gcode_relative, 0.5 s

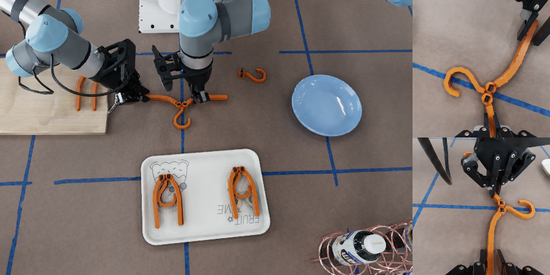R 357 -109 20, 0 57 -82, 100 0 0, 23. L 370 34 19, 0 1 -100, -95 -31 0, 10. Camera 857 -12 814, -41 8 -91, 7 100 6

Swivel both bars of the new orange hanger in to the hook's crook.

T1 G91 G1 X0.0 Y0.0 Z0.0 A0.0 B0.0 C0.0 S23.7
T2 G91 G1 X5.7 Y0.3 Z2.2 A-0.2 B-0.1 C-8.2 S0.0
